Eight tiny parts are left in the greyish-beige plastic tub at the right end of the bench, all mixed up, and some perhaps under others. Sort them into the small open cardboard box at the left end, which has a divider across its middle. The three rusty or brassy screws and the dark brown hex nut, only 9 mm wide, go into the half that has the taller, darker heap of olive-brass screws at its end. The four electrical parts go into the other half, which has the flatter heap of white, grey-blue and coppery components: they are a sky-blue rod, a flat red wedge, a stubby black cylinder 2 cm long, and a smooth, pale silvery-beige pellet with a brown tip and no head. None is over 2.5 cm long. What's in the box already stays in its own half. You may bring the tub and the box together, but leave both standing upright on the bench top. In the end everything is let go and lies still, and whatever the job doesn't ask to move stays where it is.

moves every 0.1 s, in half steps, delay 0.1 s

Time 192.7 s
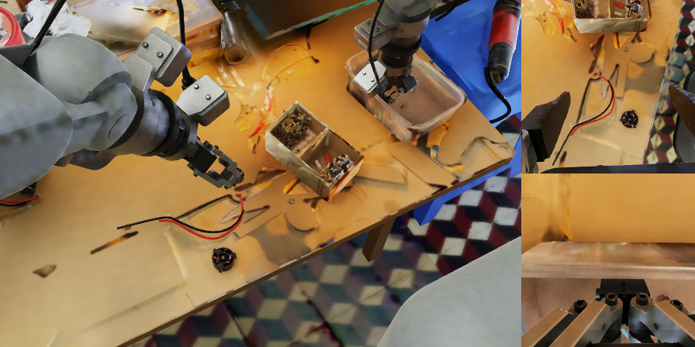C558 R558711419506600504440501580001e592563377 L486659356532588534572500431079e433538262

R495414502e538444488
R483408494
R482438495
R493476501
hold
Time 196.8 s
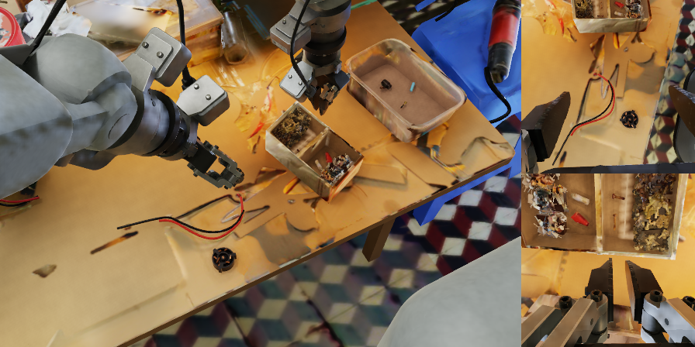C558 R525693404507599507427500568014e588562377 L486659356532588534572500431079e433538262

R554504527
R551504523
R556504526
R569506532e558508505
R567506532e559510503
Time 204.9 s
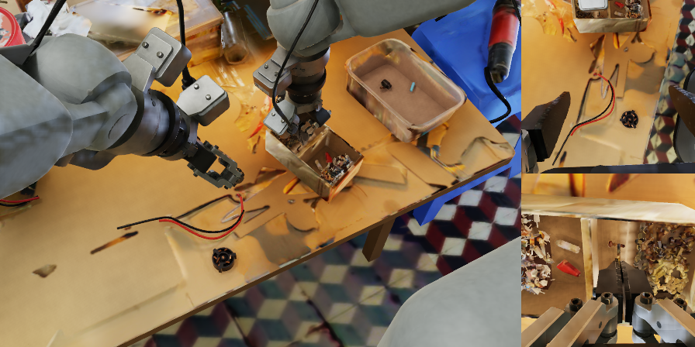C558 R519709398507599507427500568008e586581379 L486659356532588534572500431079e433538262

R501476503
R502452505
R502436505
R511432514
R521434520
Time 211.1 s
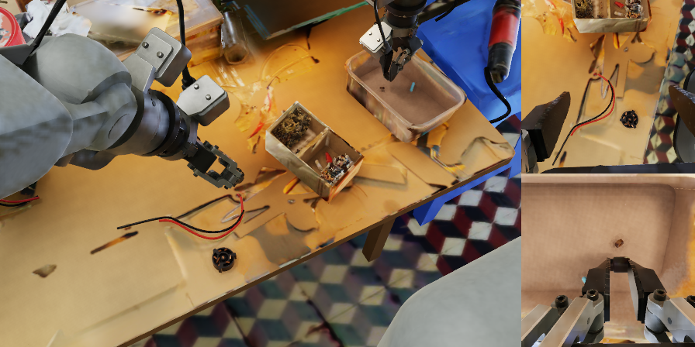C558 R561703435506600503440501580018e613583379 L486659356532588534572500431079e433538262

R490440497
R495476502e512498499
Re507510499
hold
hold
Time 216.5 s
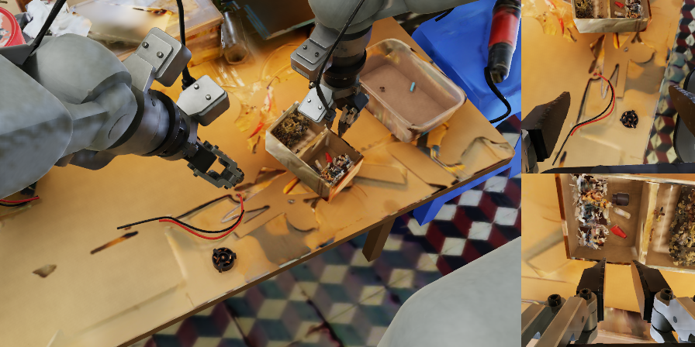C558 R532693394508599508425501566024e606575380 L486659356532588534572500431079e433538262

R549502549
R557504560500506500500
R553502558500506500500
R555502559502506501500
R558502558502506501500
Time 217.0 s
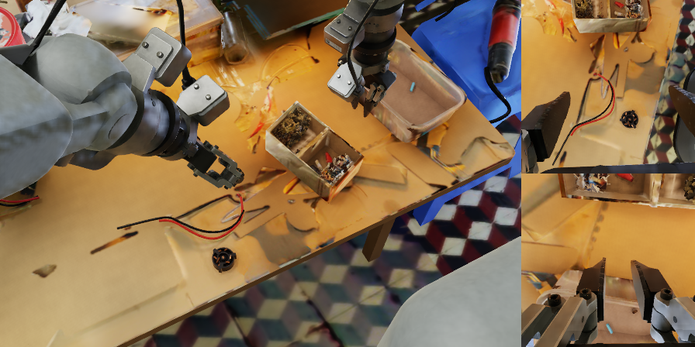C558 R544694406507600507427501568024e614575379 L486659356532588534572500431079e433538262

R559502557500506500500
R558502558500506500500
R558502558502506501500e535516493
R558504558502508501500e533520492
R554504554499508502500
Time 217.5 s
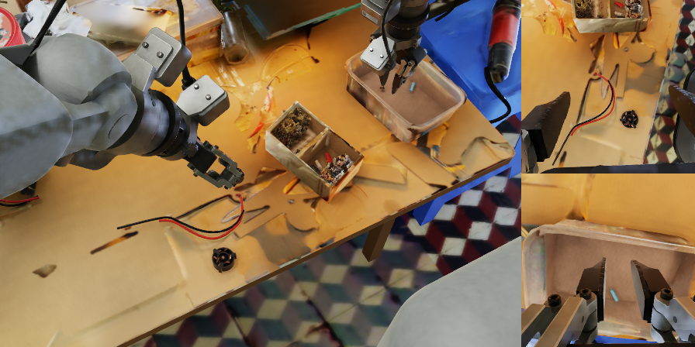C558 R558694419507600507429500571024e622576377 L486659356532588534572500431079e433538262

R550502552
R536502536
R530504529501504498500
R529504526
R531504527
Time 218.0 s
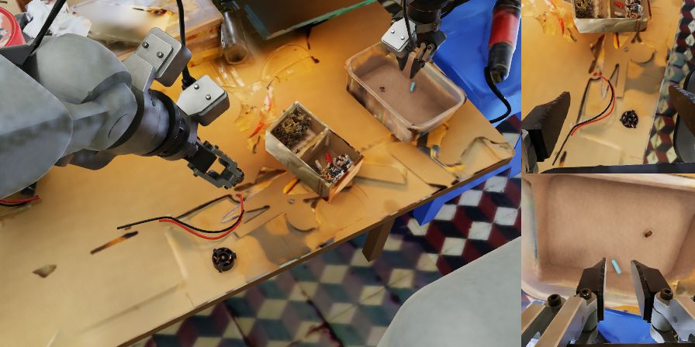C558 R567694428506600506431500573024e626578376 L486659356532588534572500431079e433538262

R527504522500504500500
R522504518
R518502513
R514502512
R514502512
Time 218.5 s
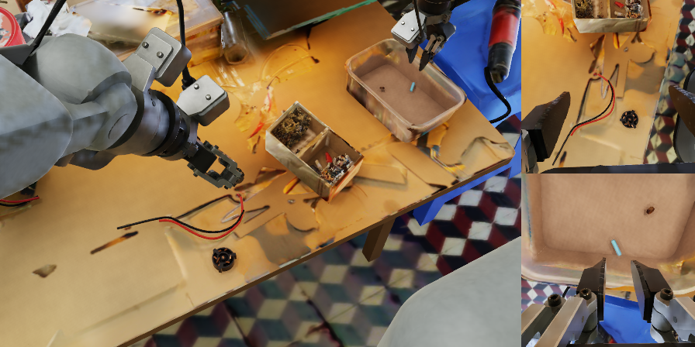C558 R572695432506600506432500574024e626578376 L486659356532588534572500431079e433538262

R515504510
R515504510
R513504509
R510502507
R507502504
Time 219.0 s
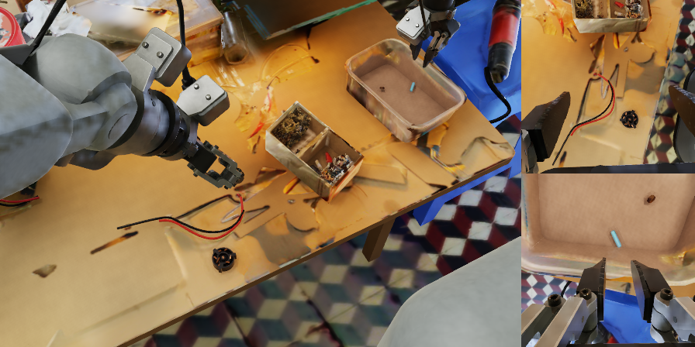C558 R574695435506600506432500574024e626578376 L486659356532588534572500431079e433538262

R506502501
R504502500
R504502500
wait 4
R498526499
R496554500
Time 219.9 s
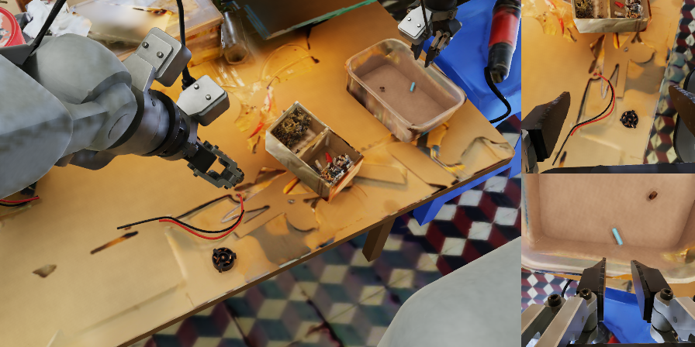C558 R574696435507600506433500574024e626579376 L486659356532588534572500431079e433538262

R493572496
R493574496500502500500
R496548498
R498526499
R496516503
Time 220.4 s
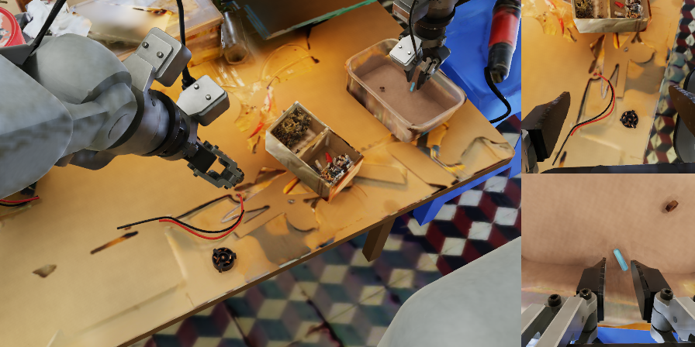C558 R574710434507600506433500575024e622586377 L486659356532588534572500431079e433538262

R494516499e498518499
R494512499e500516500
R493504501499500502476
R494504499499500502476
R496504498499500502486
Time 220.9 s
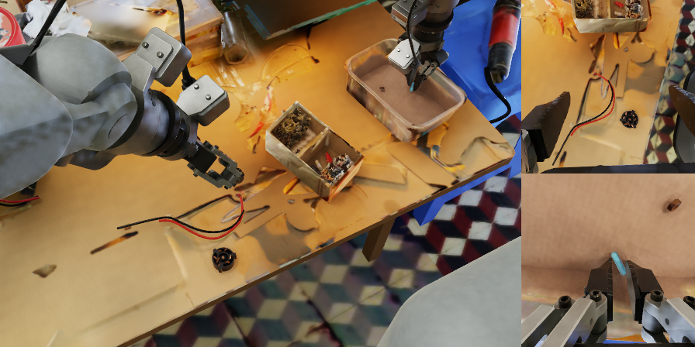C558 R574712435507600506434500575010e622589377 L486659356532588534572500431079e433538262

R494502499
R494500499
R494500499
R494500499
R494500499
R495490497
R496480498
R497452501
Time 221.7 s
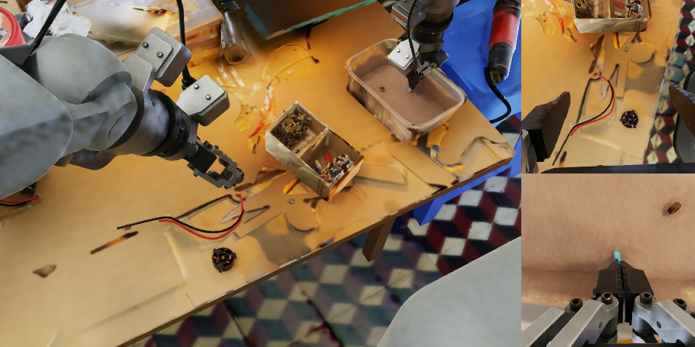C558 R573712434506600505433500575004e622588377 L486659356532588534572500431079e433538262

R500432504
R491414500
R487408495
R487440498
R495476502e511498496
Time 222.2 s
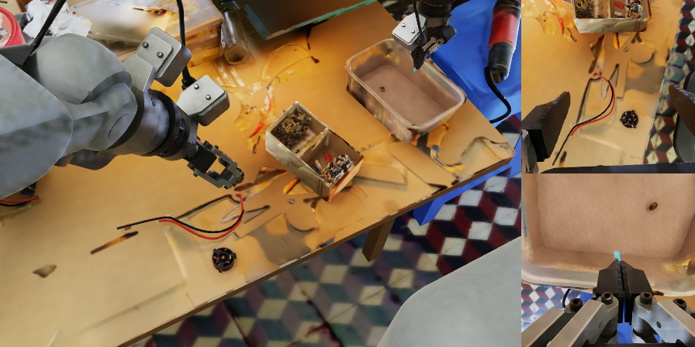C558 R572696433506600505434500575004e626581376 L486659356532588534572500431079e433538262

R505496498e508508497
R504498500
hold
R504498502
R504498502
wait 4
R479498480500506500496
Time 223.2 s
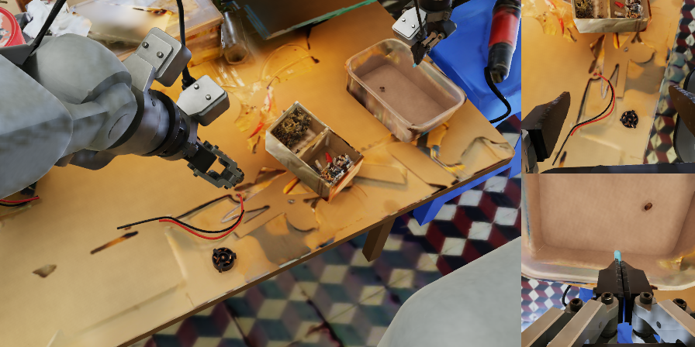C558 R572694433506600505433500575004e627581376 L486659356532588534572500431079e433538262

R456498458499512502496
R455498457496508503496
R452498458498508504496
R450500452498512504496
R438500442498512504496
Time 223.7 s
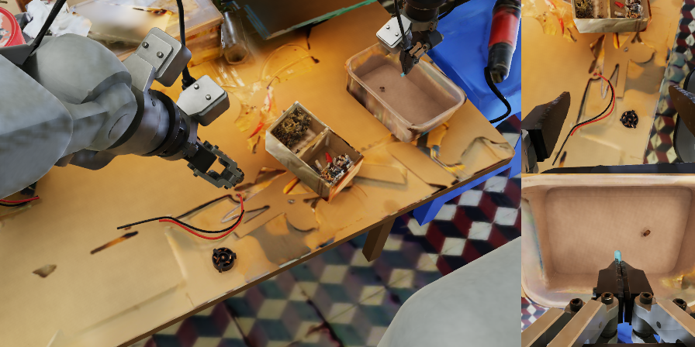C558 R564694425506600504442500581004e626581376 L486659356532588534572500431079e433538262

R461502462498506504496
R459502461496506503496
R455502455496512503496
R438500442498512504496
R461500462499506502497
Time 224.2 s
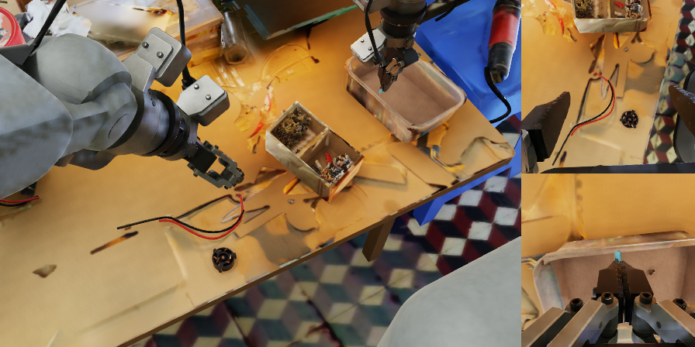C558 R553693415505600503451500587004e624582377 L486659356532588534572500431079e433538262

R462502461498506504497
R454502454498512504497
R440502441496512503497
R459500461498506504497
R471502469500506500497
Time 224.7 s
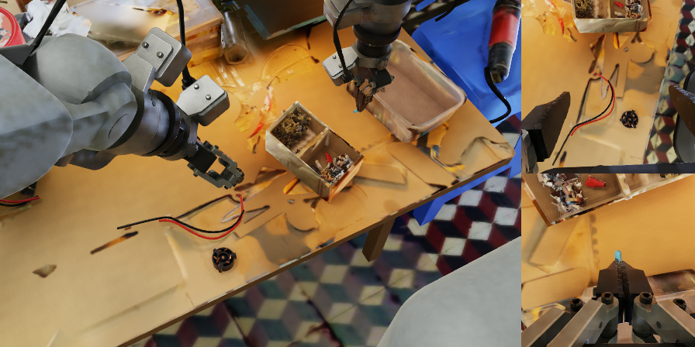C558 R542693404502600501459500591004e618580378 L486659356532588534572500431079e433538262

R463508459499512502497e421402505
R456506453503510499497
R472532466503510499497
R480558472501506498497e449512503
R488560476e458520503
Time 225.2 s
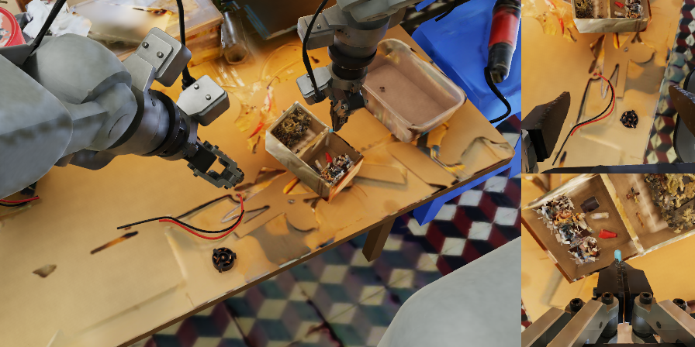C558 R531697395499600501469499595004e604567379 L486659356532588534572500431079e433538262

R495554488
R498552499
R503536499498502499514e471502499
R501516498500502500507e468480497
R500488504
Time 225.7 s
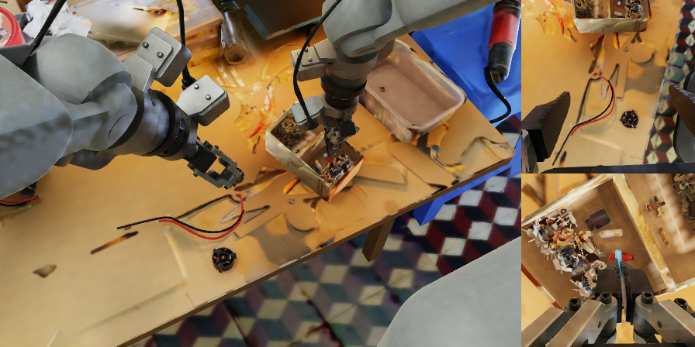C558 R530708392500600499471501596009e597571379 L486659356532588534572500431079e433538262

R502476501
R501456498
R504442500e491434487
R513436509e494422481
R527438518
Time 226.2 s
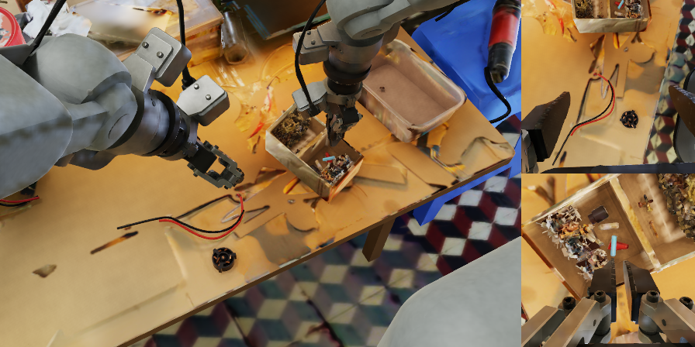C558 R531699393500600500471500596011e596562378 L486659356532588534572500431079e433538262

R523464512
R507490504
R500502496
R500502496
R500502496
R500502496
hold
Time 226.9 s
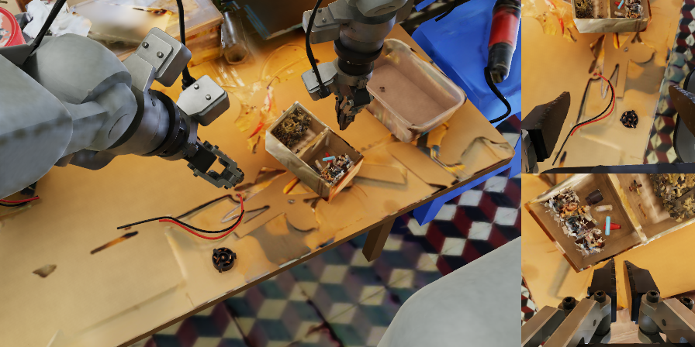C558 R534693395500600501471500596011e598554376 L486659356532588534572500431079e433538262

hold
R517504524499506502506
R534504548498514504506
R535504547499514502505
R533502546499514502500e497488496
R535502551498516504500e496486496
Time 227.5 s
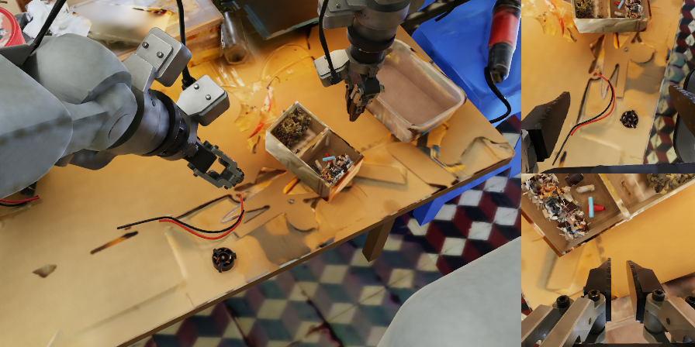C558 R538693401498600499477501597016e601555376 L486659356532588534572500431079e433538262

R545500567504518502500
R542500564504518502500
R540502563501518503500
R538504557498518504500
R540504558500518504500e508508502
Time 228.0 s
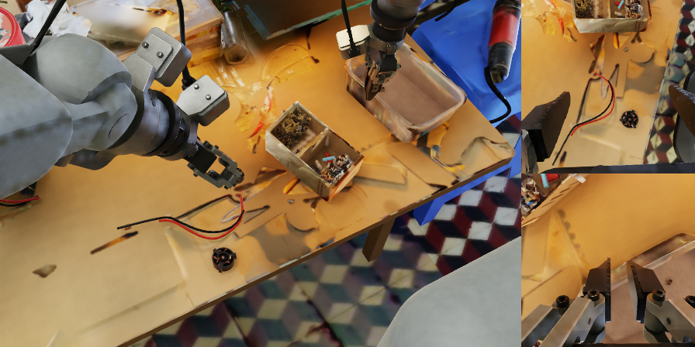C558 R548694415496600499491500600017e604555376 L486659356532588534572500431079e433538262

R540504558501518503500e505506503
R543502557502516501500
R524500537501510503500
R521502529501510503500
R518502527499510502500
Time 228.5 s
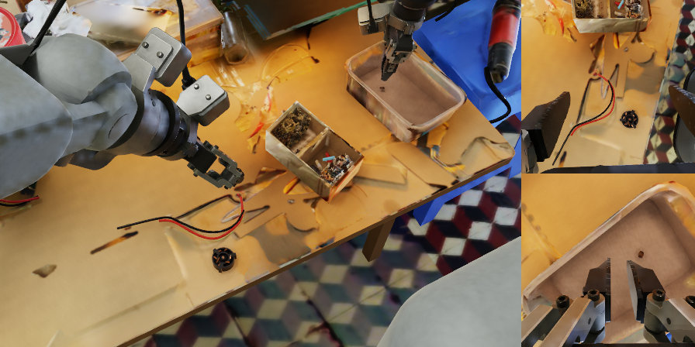C558 R556695426493600500503500600017e606558377 L486659356532588534572500431079e433538262

R520502528500508500500e495504502
R516500526502506501500e491500500
R512500520502506501500
R512498517
R509500513500504500500
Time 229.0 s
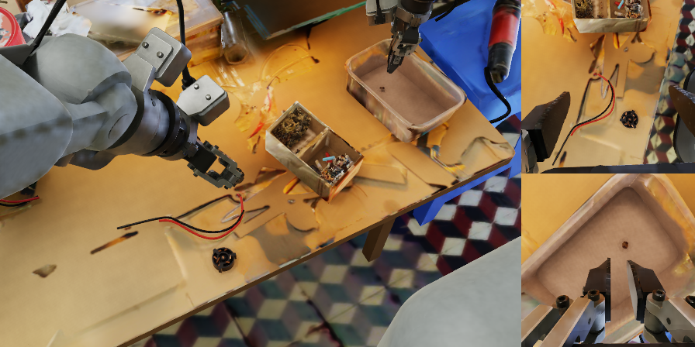C558 R559695431492600501509500600017e606559377 L486659356532588534572500431079e433538262

R512502513500504500500
R512502513499504502500
R510500512499504502500
R508500511e489496499
R504500506e487494498
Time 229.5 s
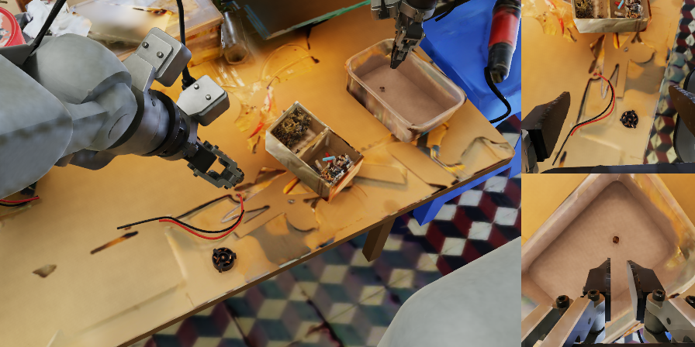C558 R561695433491600501511500599017e606560377 L486659356532588534572500431079e433538262

R504498504
R500496504
R498496504
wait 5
R494526499
R487552498
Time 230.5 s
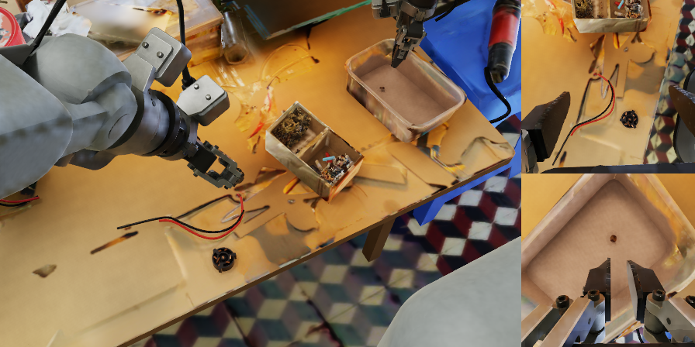C558 R561696434491600501512500599017e604560377 L486659356532588534572500431079e433538262

R486574493
R487578494
R493550496
R498530499
R497520505
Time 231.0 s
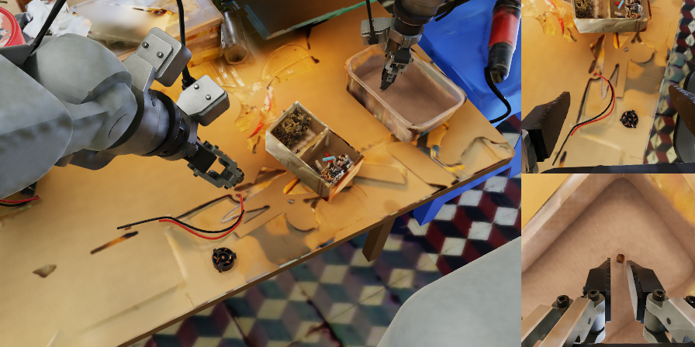C558 R559709433492600500512501599017e600570379 L486659356532588534572500431079e433538262

R498520499
R499516497
R498508499500502500483
R497506501500502500483
R498504499500500500491
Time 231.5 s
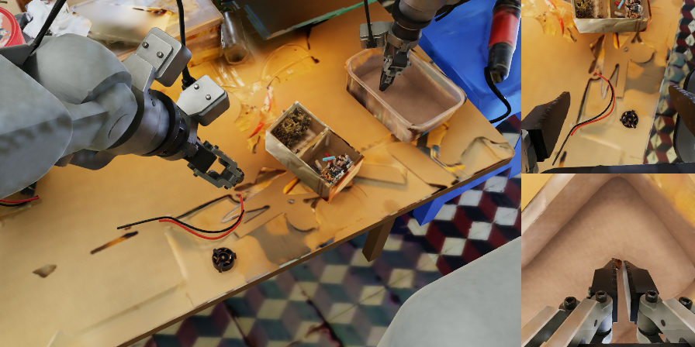C558 R559712434492600501512500599008e599572379 L486659356532588534572500431079e433538262

R498504499500500500495
R499504497500500500495
R499502497500500500495
R499492497
R499482497
R501454498
R504434502
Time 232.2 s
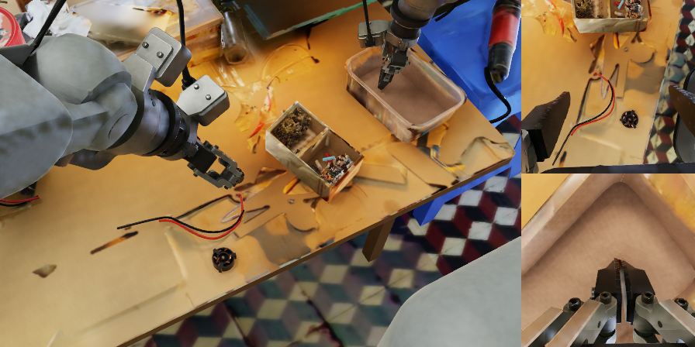C558 R558710433491600501513500599006e599570379 L486659356532588534572500431079e433538262

R497418496
R494412490
R496444491
R502480496
R508502493
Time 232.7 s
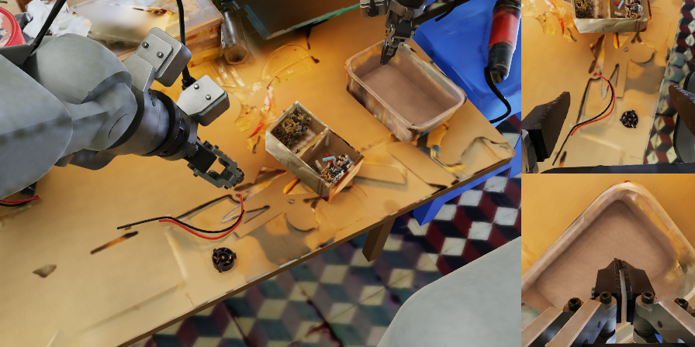C558 R556694433491600501512500599006e603558377 L486659356532588534572500431079e433538262

R508502497
R506500501
R506500501
hold
hold
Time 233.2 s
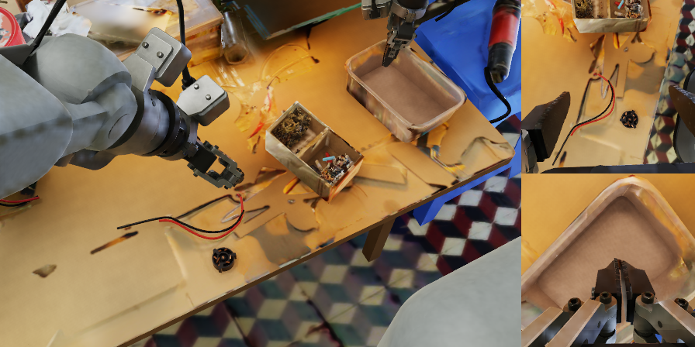C558 R557694432491600501513500599006e603558377 L486659356532588534572500431079e433538262

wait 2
R478500482502508501495
R455498461501518503495
R446498452497514505495
R447498453498514504495
R445498454500520504495e480480495
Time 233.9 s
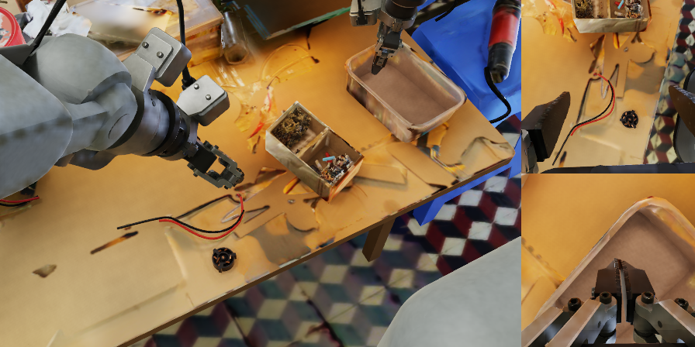C558 R550694427491600503523499597006e603556376 L486659356532588534572500431079e433538262

R433496442499520506495e472476493
R459498461501510503495
R460500460499512502495
R448498456501518503495e468482493
R433496442500518504495e455478491
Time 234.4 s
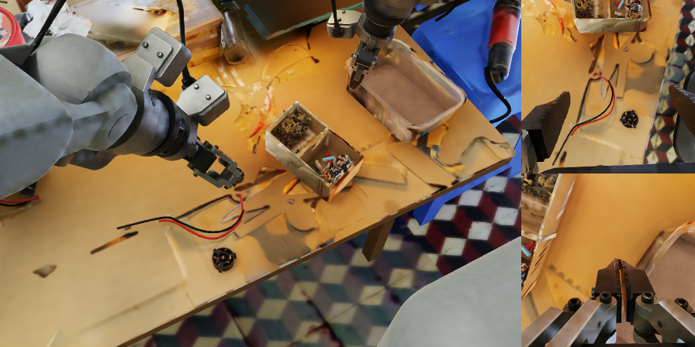C558 R539694417488599505540500592006e599553375 L486659356532588534572500431079e433538262

R457498461501510503495
R461504462501512503495
R447504458501518503495e462494495
R433506442500518504495e454496493
R457506461501512503495
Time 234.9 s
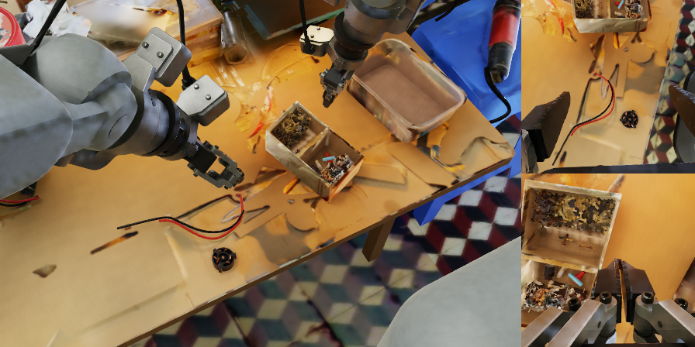C558 R526694407487599509554500584006e591551374 L486659356532588534572500431079e433538262

R471530472499508502495
R472556475499508502495
R471562472499508502495
R481558484
R491558496e499558515
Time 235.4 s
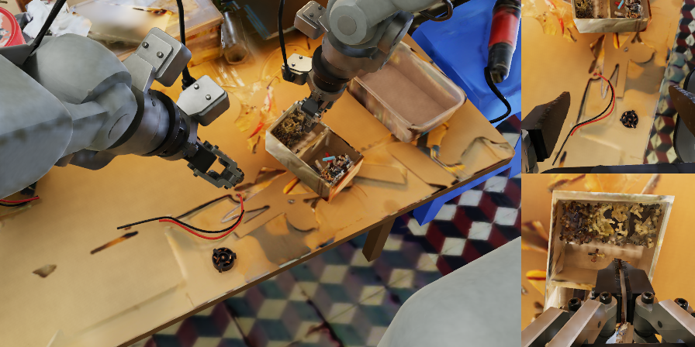C558 R520704400487599510560500580006e585556375 L486659356532588534572500431079e433538262

R496538498500500500514e510544512
R495514497499502502507
R491486500
R495474502
R496452500
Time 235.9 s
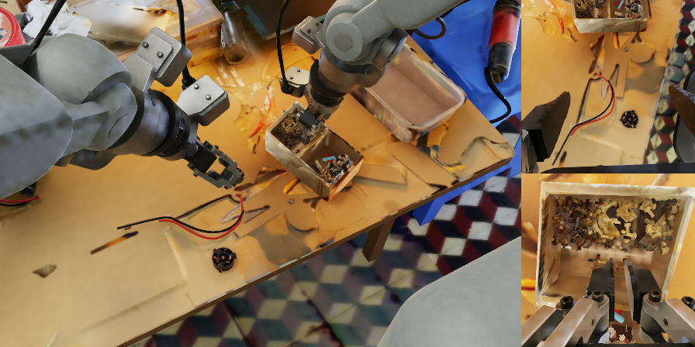C558 R520708400487599510561500580013e586561376 L486659356532588534572500431079e433538262

R497434496
R508428497
R520430496e546452489
R516460495e532474494
R500484496
